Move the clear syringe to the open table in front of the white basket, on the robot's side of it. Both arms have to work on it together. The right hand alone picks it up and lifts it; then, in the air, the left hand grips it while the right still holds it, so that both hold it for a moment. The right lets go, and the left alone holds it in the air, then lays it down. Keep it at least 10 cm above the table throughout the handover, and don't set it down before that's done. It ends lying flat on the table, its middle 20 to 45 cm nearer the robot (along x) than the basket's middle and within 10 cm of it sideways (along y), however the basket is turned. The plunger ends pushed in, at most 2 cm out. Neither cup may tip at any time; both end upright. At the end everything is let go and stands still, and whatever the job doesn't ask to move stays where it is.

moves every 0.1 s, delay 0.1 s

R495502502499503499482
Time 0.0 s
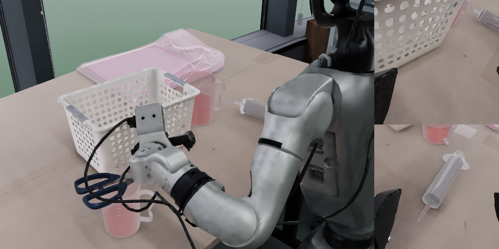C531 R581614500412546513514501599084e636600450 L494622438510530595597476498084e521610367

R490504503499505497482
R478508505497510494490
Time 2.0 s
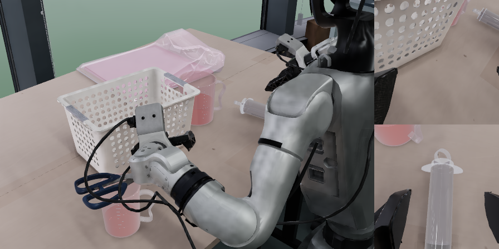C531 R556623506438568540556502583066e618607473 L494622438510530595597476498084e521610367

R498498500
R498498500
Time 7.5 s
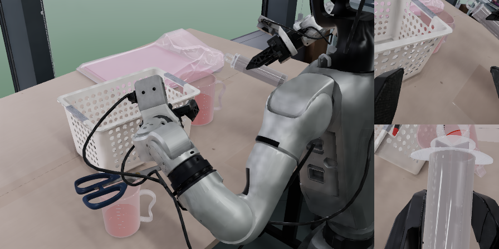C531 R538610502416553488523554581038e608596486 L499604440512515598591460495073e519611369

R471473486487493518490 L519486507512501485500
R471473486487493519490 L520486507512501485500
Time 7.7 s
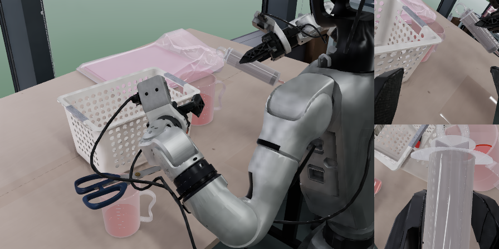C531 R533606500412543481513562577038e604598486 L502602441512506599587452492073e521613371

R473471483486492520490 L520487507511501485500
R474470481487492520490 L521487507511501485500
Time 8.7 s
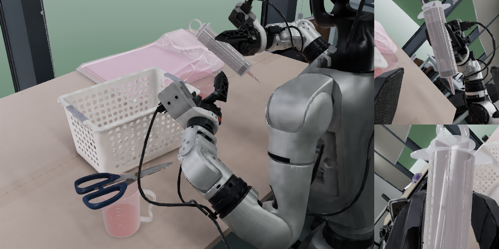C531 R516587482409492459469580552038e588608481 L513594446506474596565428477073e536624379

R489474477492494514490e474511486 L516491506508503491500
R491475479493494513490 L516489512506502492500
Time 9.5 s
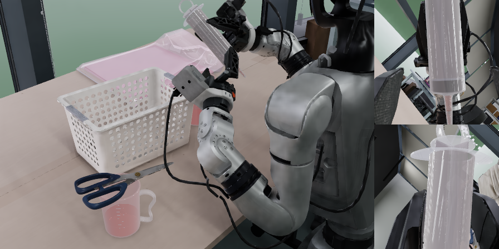C531 R510575471419464454446577535038e577613473 L518586459501463593557423469073e540626392

R500498497 L508494517
R500497494501497502490 L508495514
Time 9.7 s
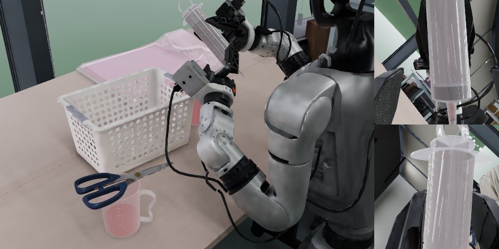C531 R510576472418465455447577536038e576613472 L519586461501464593557423470073e539626394

R500497493501497502490 L508495512
R500496493501497501490 L508496509
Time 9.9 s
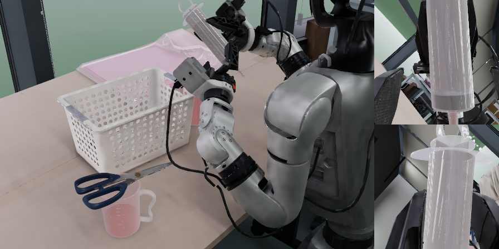C531 R510576472418464455447577536038e576613472 L519585463501464593557423470073e538626396

R500497494e492500496 L508495509501503500500
R500497495e492500495 L509495510501503500500
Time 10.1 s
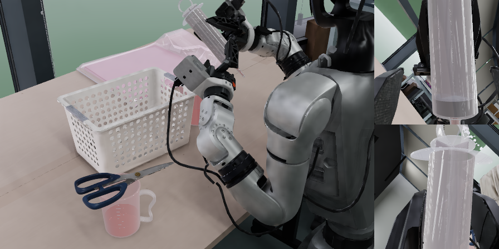C531 R509575471419465453446577536038e575613472 L519585464501464593557423470073e538626397

L509495510501503500500
R500502502 L509496507501503499500
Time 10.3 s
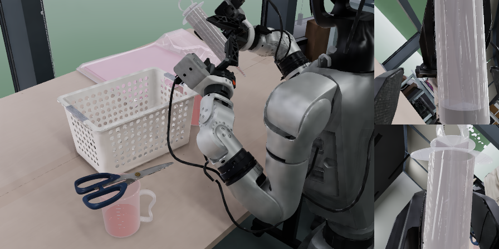C531 R510575470419464453445576535038e574613472 L519584466501464593557423470073e538626398

L508497505501503499500
L508497503501503500500
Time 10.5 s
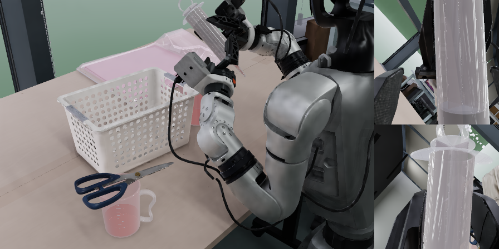C531 R510575470419464453446576535038e574613472 L519584466501464593556423470073e538626399

L508497503501503500500
L508496503501503500500
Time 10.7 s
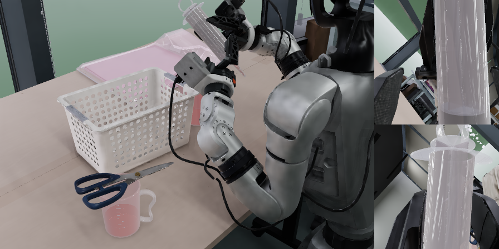C531 R510575470419464453446576535038e574613472 L519585466500464593556423470073e538626399

L508496503501503500500
L507497502501503500500
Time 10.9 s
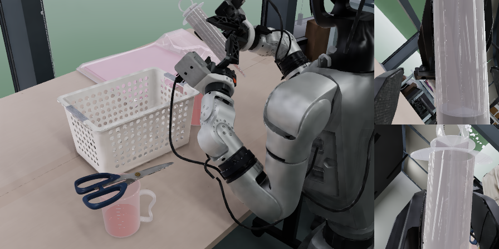C531 R510575470419464453446576535038e574613471 L520584467501464593556423470073e538626399

L505498500
L503498500
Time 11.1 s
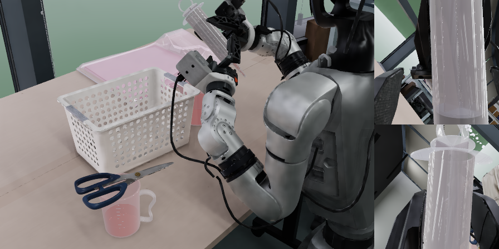C531 R510575470419464453446576535038e574613471 L520584467502464593556423469073e538626399

L502499500
hold
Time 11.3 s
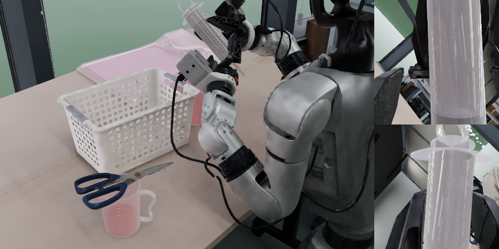C531 R510575470419464453446576535038e574613471 L521584467503464593555423468073e538626399

hold
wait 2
L499499497500500500460
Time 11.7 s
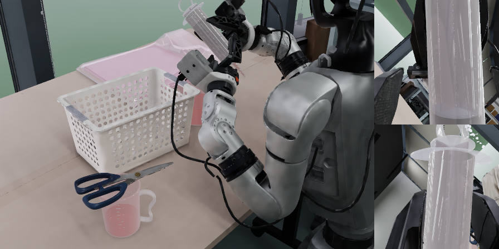C531 R510575470419464453446576535038e574613471 L521584467503464593555423468073e538626399

L498498494499500499460
L498498493499500499460
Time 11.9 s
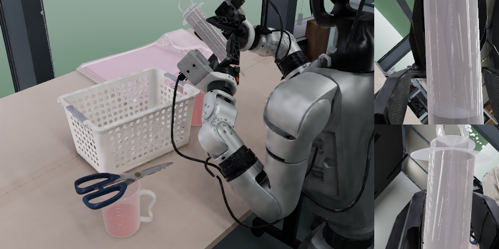C531 R510575470419464453446576535038e573613471 L521583466504464593554423467039e538626399

L498498495499499499461
L498499497500499499464
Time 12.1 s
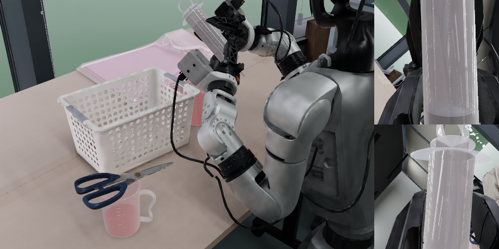C531 R510575470420464452446576535038e573613471 L521583466504465593554422468037e537626399

L498499498501499499464
L497499498501499500464
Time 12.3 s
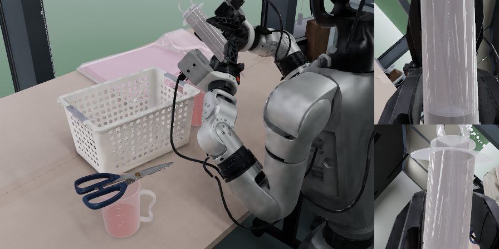C531 R510575470420464452445576535038e573613471 L521583466504465594554422468037e537626399

L497499498
L497499498
L498499499
